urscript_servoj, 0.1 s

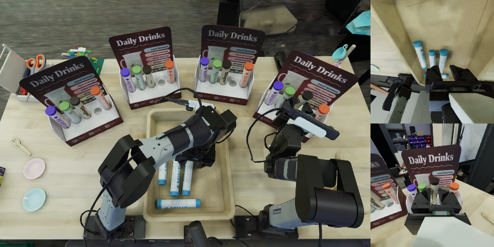R joints -8 92 18 72 23 5, 392 -386 152, 85 -53 -3, -53 -85 -8, 26. L joints -52 116 92 -79 -2 -45, 204 -6 63, -11 19 -97, -13 -98 -18, 40. Camera -13 3 844, 43 1 -90, 0 -100 -2
servoj([-0.1464, 1.6063, 0.3114, 1.2638, 0.4068, 0.0867]) # right
rq_move(183) # right
servoj([-0.9135, 2.0260, 1.6069, -1.3788, -0.0321, -0.7939]) # left
rq_move(144) # left

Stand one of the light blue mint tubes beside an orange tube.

servoj([-0.1463, 1.6127, 0.3108, 1.2604, 0.4071, 0.0873]) # right
rq_move(229) # right
servoj([-0.8852, 2.0583, 1.5496, -1.3147, 0.0049, -0.7651]) # left
rq_move(148) # left
